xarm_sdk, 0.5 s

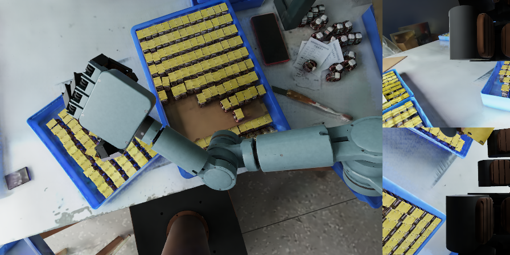R 448 39 173, 50 -9 -86, -84 -30 -45, 20, tips -70 -78 103, -75 -114 112, -47 -112 104, -14 -82 62, 5 -92 53. L 362 422 170, 93 0 -37, 0 -100 -1, 147, tips -81 47 121, -118 210 87, -92 222 82, -12 82 61, 8 91 53. Camera 251 -91 594, 20 -6 -98, -28 -96 0
right.set_servo_cartesian([448.2, 38.5, 173.1, -152.5, -12.9, -76.7])
right.set_gripper_position(119)
right.move_thumb(-69.6, -77.8, 102.8)
right.move_index(-75.3, -113.9, 112.4)
right.move_middle(-47.4, -111.7, 103.8)
right.move_ring(-14.1, -81.6, 61.9)
right.move_little(5.4, -91.9, 52.6)
left.set_servo_cartesian([361.9, 422.3, 169.7, -178.9, -68.6, -0.9])
left.set_gripper_position(848)
left.move_thumb(-80.8, 46.9, 120.8)
left.move_index(-118.2, 210.5, 86.8)
left.move_middle(-92.2, 222.0, 82.3)
left.move_ring(-12.1, 82.4, 61.0)
left.move_little(8.3, 91.5, 52.6)

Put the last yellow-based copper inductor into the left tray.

right.set_servo_cartesian([438.2, 93.5, 154.9, -152.8, -16.8, -60.3])
right.set_gripper_position(101)
right.move_thumb(-69.8, -77.6, 103.1)
right.move_index(-75.4, -114.1, 112.5)
right.move_middle(-47.3, -111.3, 103.6)
right.move_ring(-14.1, -81.5, 61.7)
right.move_little(5.4, -92.0, 52.9)
left.set_servo_cartesian([362.1, 422.6, 169.9, -178.9, -68.6, -0.9])
left.move_middle(-92.3, 222.2, 82.1)
left.move_little(8.3, 91.6, 52.9)
